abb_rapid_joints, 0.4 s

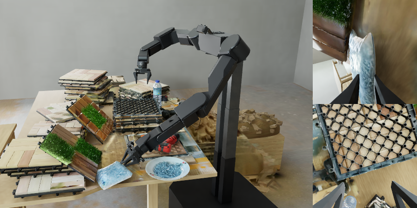R joints -54 80 75 -96 -63 42 39, 342 -378 249, 19 37 -91, 88 -47 0, 72. L joints 45 -18 -63 26 -22 1 -11, 653 297 46, 84 9 -54, -53 -7 -84, 21. Camera 984 1687 878, -32 -88 -34, -94 34 0
T_ROB_R: MoveAbsJ [-53.9,80.2,74.7,-96.3,-63.2,42.1,38.6], vmax, fine, tool0;
T_ROB_R: g_MoveTo 72.0;
T_ROB_L: MoveAbsJ [45.4,-18.1,-62.9,26.2,-21.8,1.3,-10.7], vmax, fine, tool0;
T_ROB_L: g_MoveTo 20.9;

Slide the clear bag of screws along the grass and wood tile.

T_ROB_R: g_MoveTo 72.4;
T_ROB_L: MoveAbsJ [43.6,-18.2,-63.3,26.9,-23.1,5.9,-10.6], vmax, fine, tool0;
T_ROB_L: g_MoveTo 20.3;
